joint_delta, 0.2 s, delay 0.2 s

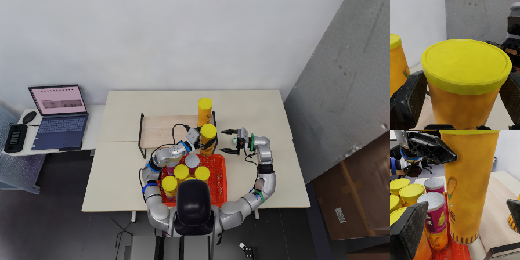R joints -63 -70 17 19 62 31 80, 317 -131 309, 16 98 -15, 99 -16 0, 80. L joints -83 32 -18 -10 -87 58 20, 335 -69 348, 57 -82 -7, -82 -57 -1, 67. Camera -129 11 1174, 50 -2 -86, -3 -100 1

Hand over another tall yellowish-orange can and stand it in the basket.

R478483543514530483496501 L498496501503494499497486
